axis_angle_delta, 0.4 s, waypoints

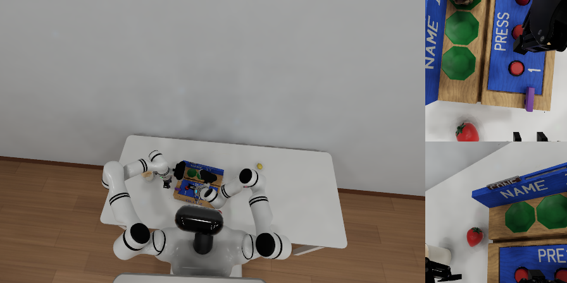R 350 95 109, 44 39 -81, -18 -85 -50, 0. L 357 223 125, 2 0 -100, -99 12 -2, 25. Camera -112 -28 1396, 51 1 -86, 4 -100 1

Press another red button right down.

right position: -0.4 -3.0 -0.8; rotation: -0.50 -0.59 -0.63 0.3
left position: -1.3 -3.8 0.3; rotation: -0.05 0.24 -0.97 5.8; gripper: 2.6
